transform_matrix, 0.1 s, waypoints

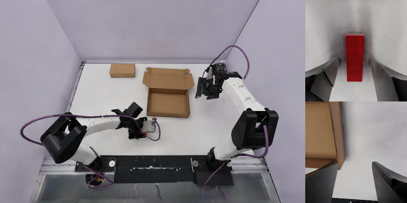R 346 -283 147, 39 7 -92, -10 -99 -12, 59. L 174 84 19, -4 -48 -88, -100 7 0, 62. Camera -108 13 853, 51 -1 -86, 0 -100 1
right matrix: 0.915 -0.096 0.391 0.346 -0.133 -0.989 0.069 -0.283 0.380 -0.116 -0.918 0.147; gripper: 0.059
left matrix: -0.059 -0.998 -0.035 0.174 -0.875 0.069 -0.478 0.084 0.480 0.002 -0.877 0.019; gripper: 0.062

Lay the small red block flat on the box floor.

right matrix: 0.906 -0.079 0.416 0.348 -0.126 -0.988 0.086 -0.279 0.404 -0.131 -0.905 0.155; gripper: 0.060
left matrix: -0.059 -0.998 -0.034 0.174 -0.874 0.068 -0.482 0.084 0.483 0.001 -0.876 0.020
